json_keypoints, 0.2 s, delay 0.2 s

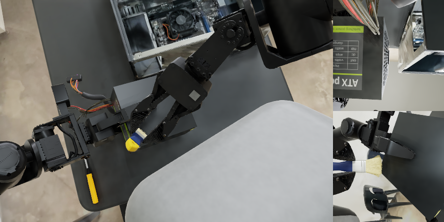R 224 72 326, -38 74 -56, -83 -54 -14, 20. L 291 32 186, 14 -95 -28, 2 -28 96, 89. Camera 154 41 883, 18 -5 -98, -29 -96 0
{"right": {"points": [269.9, -16.2, 392.4, 240.5, 83.0, 328.6, 207.4, 61.5, 322.9]}, "left": {"points": [273.9, 145.7, 218.9, 292.2, 16.6, 238.1, 290.0, 46.7, 133.4]}}

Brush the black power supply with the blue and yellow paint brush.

{"right": {"points": [269.5, -14.7, 385.6, 231.8, 79.3, 320.5, 215.2, 68.6, 317.6]}, "left": {"points": [274.2, 145.6, 219.1, 291.9, 22.1, 218.7, 290.5, 41.1, 153.0]}}
